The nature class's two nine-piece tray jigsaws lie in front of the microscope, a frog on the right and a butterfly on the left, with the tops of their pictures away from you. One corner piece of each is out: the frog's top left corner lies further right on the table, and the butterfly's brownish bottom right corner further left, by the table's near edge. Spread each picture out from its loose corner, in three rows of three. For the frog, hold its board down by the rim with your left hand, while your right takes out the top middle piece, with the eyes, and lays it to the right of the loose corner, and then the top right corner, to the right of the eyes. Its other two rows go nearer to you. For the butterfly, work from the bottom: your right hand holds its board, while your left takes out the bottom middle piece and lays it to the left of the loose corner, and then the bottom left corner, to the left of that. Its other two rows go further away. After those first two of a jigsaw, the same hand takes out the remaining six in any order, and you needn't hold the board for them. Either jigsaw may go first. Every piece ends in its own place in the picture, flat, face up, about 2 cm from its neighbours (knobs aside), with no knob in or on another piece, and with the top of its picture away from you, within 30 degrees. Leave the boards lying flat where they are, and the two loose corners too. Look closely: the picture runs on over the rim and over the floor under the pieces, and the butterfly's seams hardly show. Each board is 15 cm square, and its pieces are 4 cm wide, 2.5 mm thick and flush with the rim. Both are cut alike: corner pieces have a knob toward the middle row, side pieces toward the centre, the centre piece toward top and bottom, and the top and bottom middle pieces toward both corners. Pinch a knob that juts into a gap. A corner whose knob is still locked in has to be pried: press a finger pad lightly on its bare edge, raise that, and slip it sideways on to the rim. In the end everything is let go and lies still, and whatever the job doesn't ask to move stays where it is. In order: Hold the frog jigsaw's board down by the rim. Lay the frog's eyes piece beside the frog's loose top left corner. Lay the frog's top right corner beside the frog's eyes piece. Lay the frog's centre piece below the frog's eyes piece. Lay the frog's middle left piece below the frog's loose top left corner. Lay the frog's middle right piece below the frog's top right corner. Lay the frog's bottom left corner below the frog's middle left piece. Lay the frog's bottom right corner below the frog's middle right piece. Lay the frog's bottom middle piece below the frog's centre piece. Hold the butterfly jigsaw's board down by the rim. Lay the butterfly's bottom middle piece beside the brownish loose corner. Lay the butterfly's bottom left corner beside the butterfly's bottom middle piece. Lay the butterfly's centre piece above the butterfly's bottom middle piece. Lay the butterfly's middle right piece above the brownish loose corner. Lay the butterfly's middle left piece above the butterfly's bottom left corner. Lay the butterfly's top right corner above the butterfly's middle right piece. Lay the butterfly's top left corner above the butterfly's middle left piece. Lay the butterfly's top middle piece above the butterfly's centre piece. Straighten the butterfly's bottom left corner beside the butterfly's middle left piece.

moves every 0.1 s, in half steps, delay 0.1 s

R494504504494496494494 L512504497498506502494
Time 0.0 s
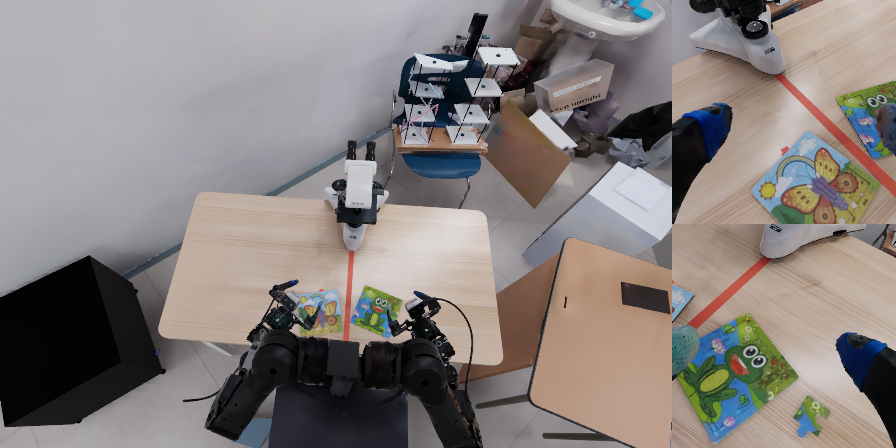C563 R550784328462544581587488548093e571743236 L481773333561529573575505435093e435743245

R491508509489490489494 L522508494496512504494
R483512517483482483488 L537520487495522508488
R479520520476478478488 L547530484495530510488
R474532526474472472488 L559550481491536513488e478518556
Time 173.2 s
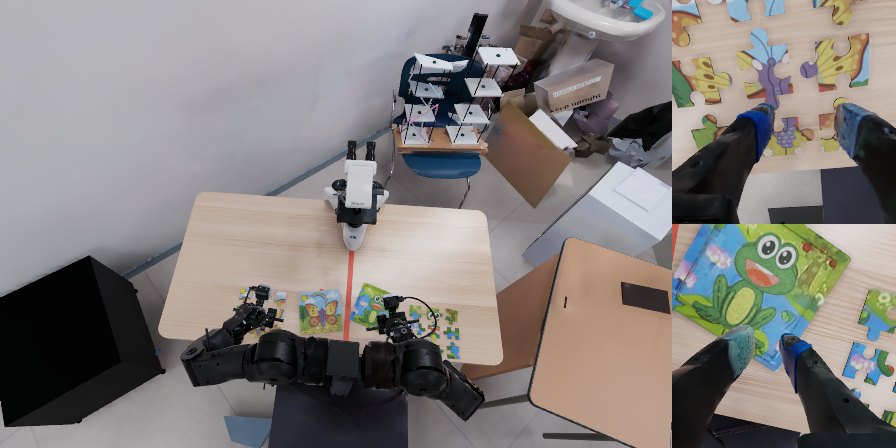C563 R542808321493587549599499516020e579748255 L442817325504597524597501476039e418735275

L644468517508520493500
L638470518508520493500
L620476517508518493500e550562520
L607482514508516493500e554556518
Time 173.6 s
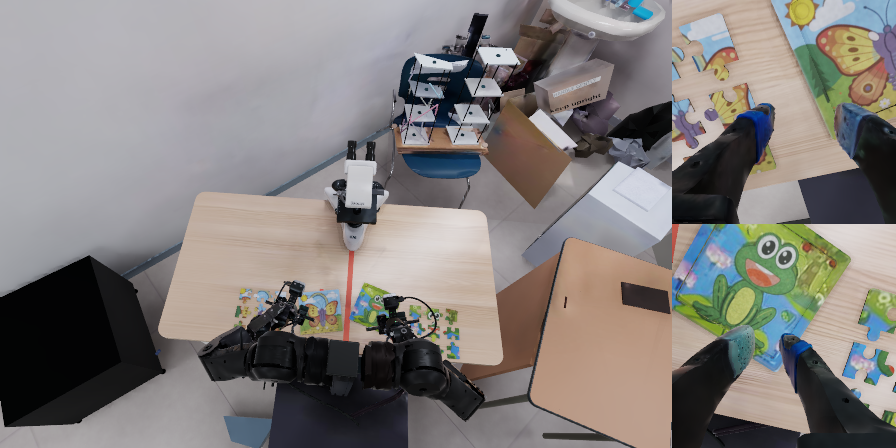C563 R542808321493587549599499516020e579748255 L472812328511595528592501461039e426747279

L581488508504510496500
L563492505502508496500
L532496504
L510500501
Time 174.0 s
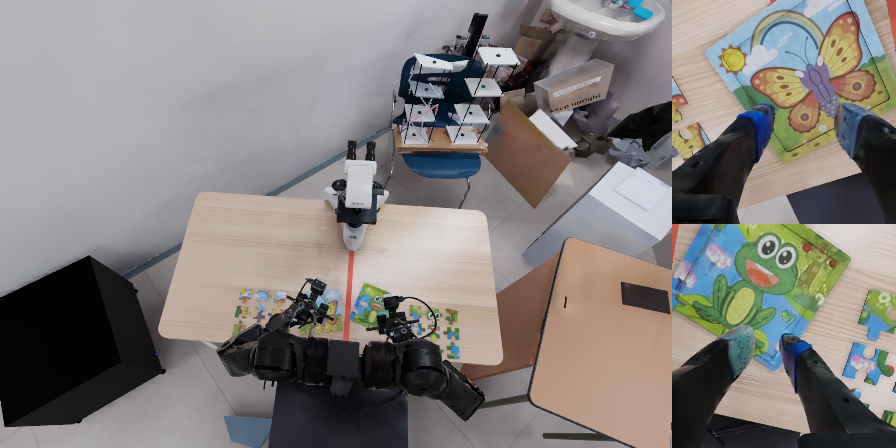C563 R542808321493587549599499516020e579748255 L484810330515594530589500455039e432753282

hold
hold
hold
hold
hold
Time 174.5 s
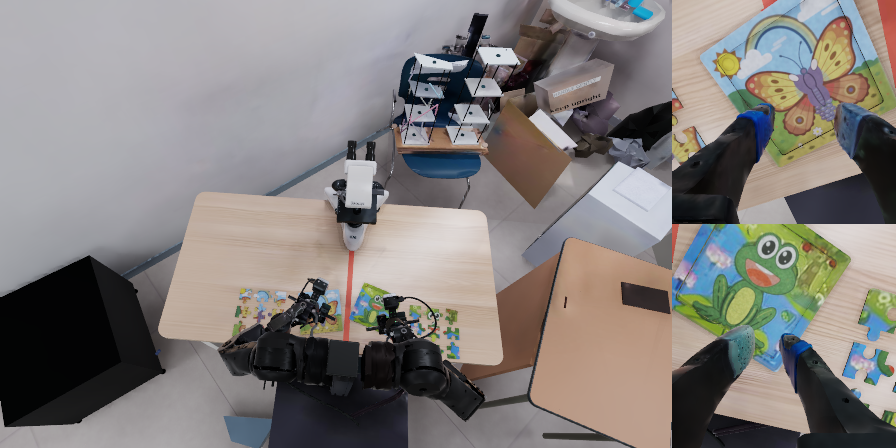C563 R542808321493587549599499516020e579748255 L485810330515594530589499455039e433754283

hold
hold
hold
hold
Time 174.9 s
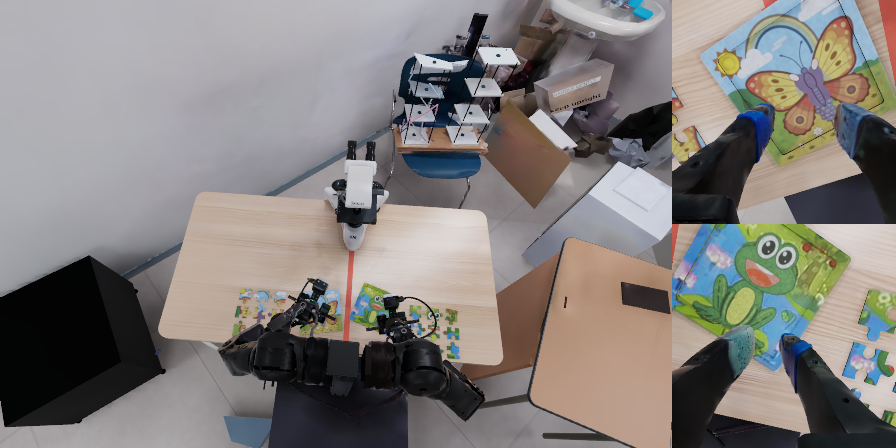C563 R542808321493587549599499516020e579748255 L485810330515594529590500455039e433754283

hold
hold
hold
hold
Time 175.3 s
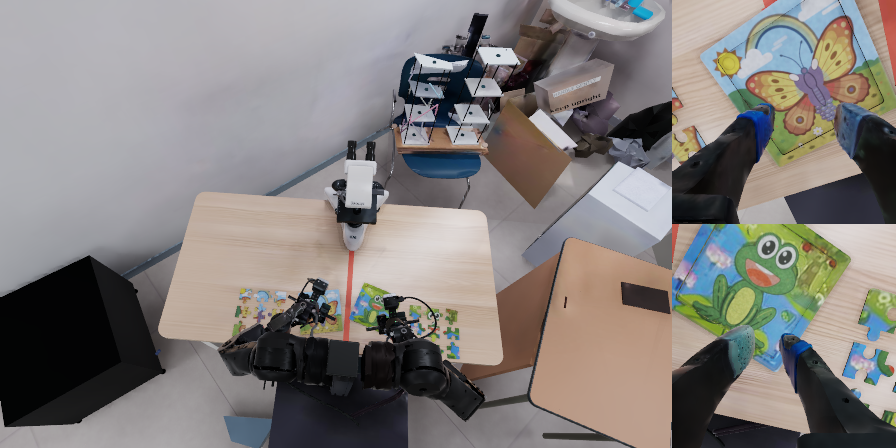C563 R542808321493587549599499516020e579748255 L485810330515594529590500456039e433754283

hold
hold
hold
hold
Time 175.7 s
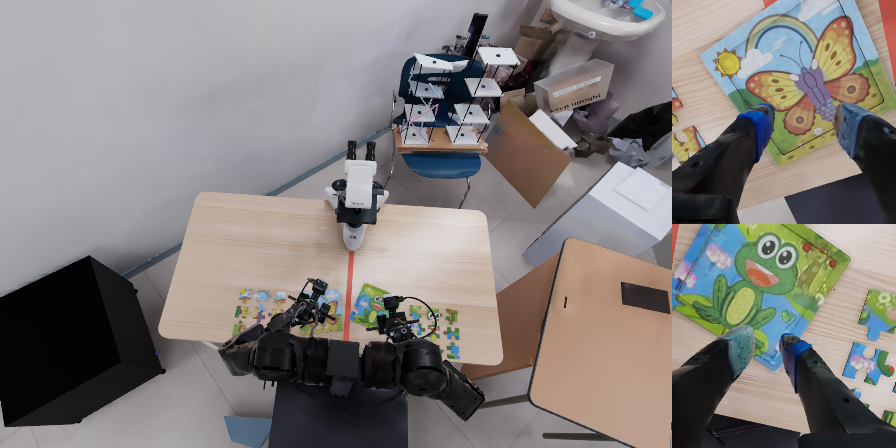C563 R542808321493587549599499516020e579748255 L485810330515594529590500456039e433754283

done
